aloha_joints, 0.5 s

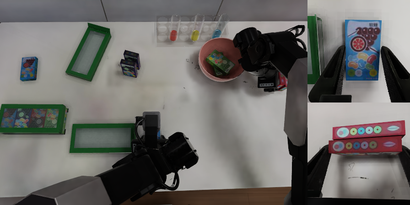R joints 9 146 -121 63 -48 111, 458 -386 32, 11 -73 -67, -96 9 -26, 88. L joints -61 123 -75 24 29 -56, 264 16 23, 51 -1 -86, -2 -100 1, 49. Camera 183 14 622, 30 -1 -95, -2 -100 0
[-1.064, 2.139, -1.305, 0.415, 0.510, -0.973, 0.50, 0.150, 2.543, -2.111, 1.105, -0.836, 1.937, 0.89]

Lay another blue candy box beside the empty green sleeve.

[-1.065, 2.135, -1.339, 0.466, 0.507, -0.976, 0.58, 0.206, 2.412, -2.064, 1.204, -0.720, 2.009, 0.85]
